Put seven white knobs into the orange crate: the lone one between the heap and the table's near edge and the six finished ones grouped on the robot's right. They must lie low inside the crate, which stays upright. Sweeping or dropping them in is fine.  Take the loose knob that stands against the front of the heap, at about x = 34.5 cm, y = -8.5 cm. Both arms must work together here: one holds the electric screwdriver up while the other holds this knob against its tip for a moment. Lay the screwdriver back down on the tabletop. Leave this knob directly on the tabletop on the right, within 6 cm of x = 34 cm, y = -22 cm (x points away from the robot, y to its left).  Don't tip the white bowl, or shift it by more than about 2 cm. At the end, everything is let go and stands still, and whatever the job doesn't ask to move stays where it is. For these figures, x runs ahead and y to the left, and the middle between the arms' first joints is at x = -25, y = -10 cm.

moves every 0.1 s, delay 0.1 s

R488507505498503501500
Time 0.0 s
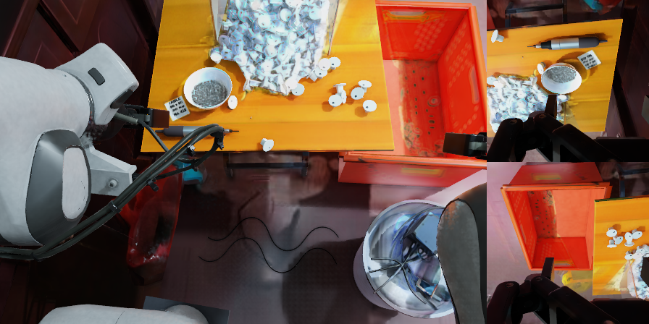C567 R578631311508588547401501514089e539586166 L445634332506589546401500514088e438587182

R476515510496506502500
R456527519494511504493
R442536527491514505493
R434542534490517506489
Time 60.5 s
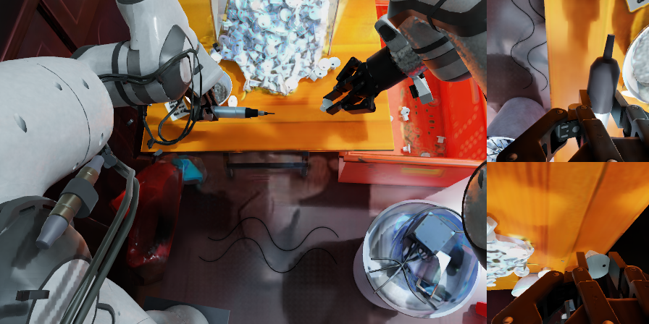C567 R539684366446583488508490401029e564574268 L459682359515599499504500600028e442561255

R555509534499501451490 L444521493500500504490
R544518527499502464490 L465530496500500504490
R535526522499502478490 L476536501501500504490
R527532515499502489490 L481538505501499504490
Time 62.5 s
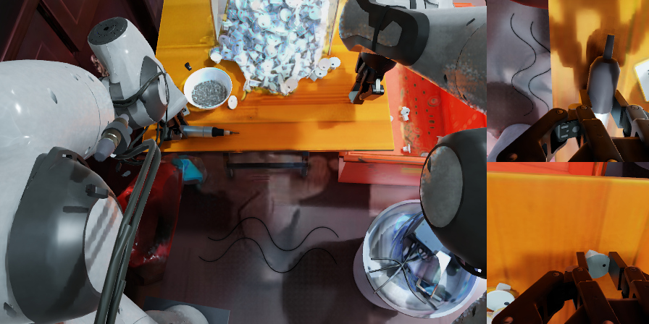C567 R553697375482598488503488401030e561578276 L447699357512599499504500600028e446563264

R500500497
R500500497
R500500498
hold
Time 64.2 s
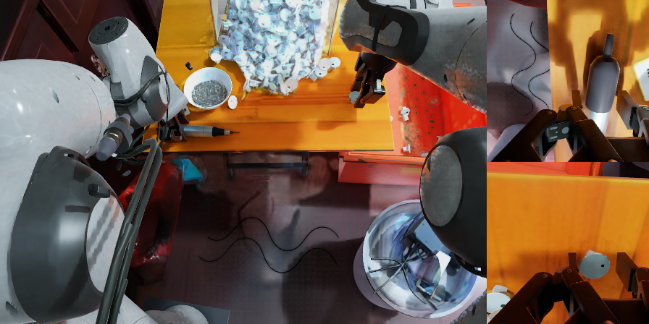C567 R552698374481597486503487401052e561579276 L448699358512599499504500600047e446563264

hold
hold
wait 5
R500483500 L500484500
R501468500 L500469500
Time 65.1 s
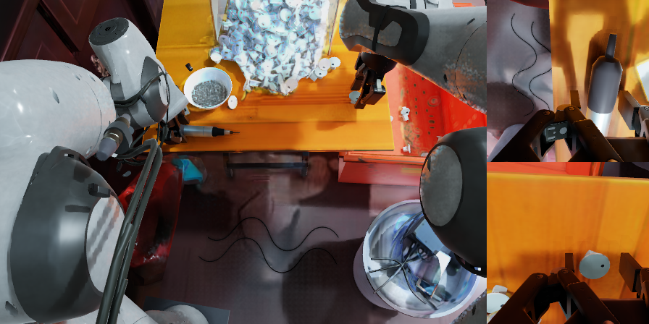C567 R553697374482597487503487401052e560578275 L448699357512599499504500600047e445563262

R505451499 L499451500
R509439495 L499439500
R511444493 L498443500
R511455492 L498452500
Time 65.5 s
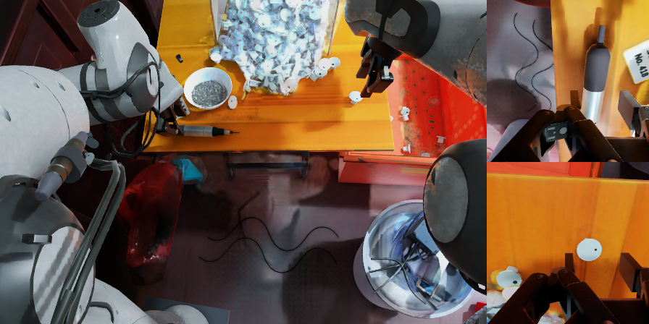C567 R556681375483598489502489401052e560574270 L448683357513599500505500600047e439561254

R507472493498500502500 L498469499
R503484494497500502500 L499481500
R500493495497499503500 L499491500499498503500
R498497496497499503500 L498496501499498503500
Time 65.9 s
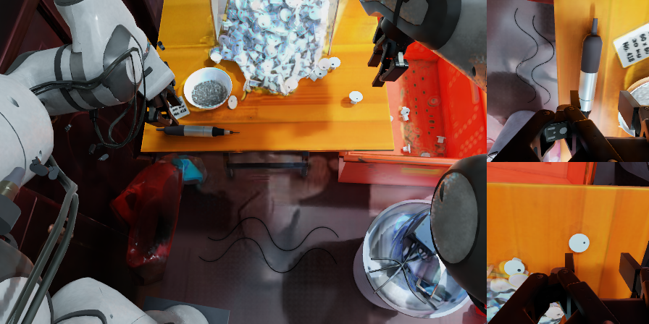C567 R558675374484598489501489401052e559572267 L448677357514599501505499600047e436561249

R498498496498499503500 L498498502499498503500
R497498497498499503500 L497499502498499503500
R497498497498499503500 L497499502498499503500
R497498497498499503500 L497499502499499503500
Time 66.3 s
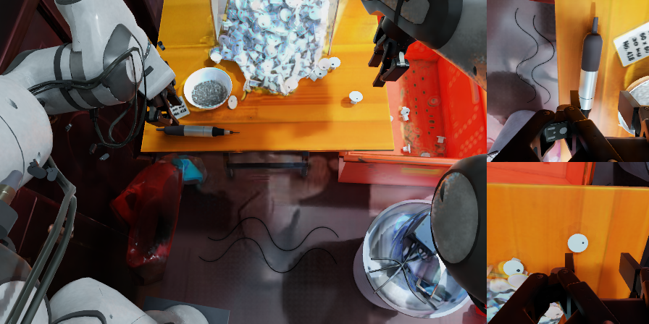C567 R558675374484598488501489401052e559572267 L448676356514599500505499600047e436561248

R497498498498499503500 L498499503
R498499500 L499500502
hold
R499501502
